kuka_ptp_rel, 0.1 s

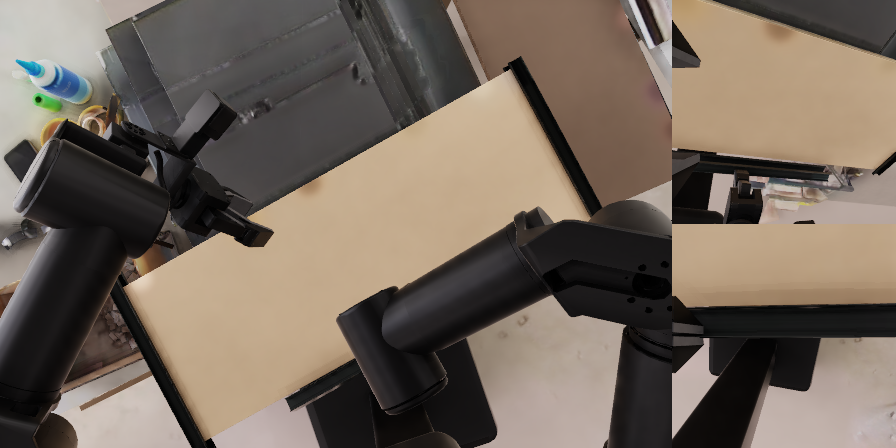R joints -110 -16 113 -126 71 -65 -8, 173 -63 68, -36 -7 -93, -92 -16 36, 3. L joints 73 155 71 -73 71 68 -77, 440 83 193, -49 -48 -73, -69 -30 66, 65. Camera 401 -39 910, 0 2 -100, -33 -94 -2

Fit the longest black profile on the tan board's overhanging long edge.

R: PTP_REL {A1 -0.24, A2 -0.06, A3 -0.13, A4 -0.09, A5 -0.17, A6 -0.05, A7 -0.01}
R: GRIP(0.0)
L: GRIP(66.9)
